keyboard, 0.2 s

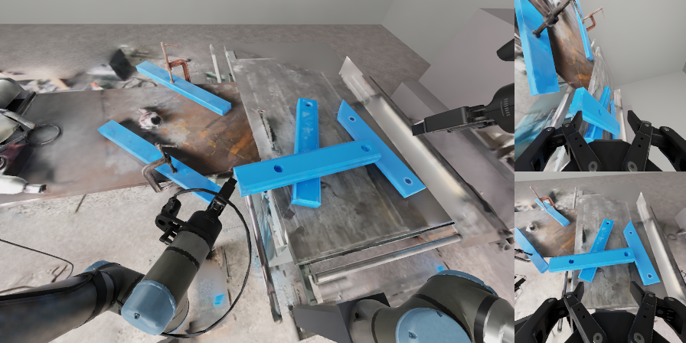R 392 268 301, -11 87 49, 98 1 20, 88. L -36 492 256, 31 30 90, 37 -91 18, 88. Camera 705, 8 84 54, 100 -9 0

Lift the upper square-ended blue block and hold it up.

L> d13 f48 w3 i5 q3 l8
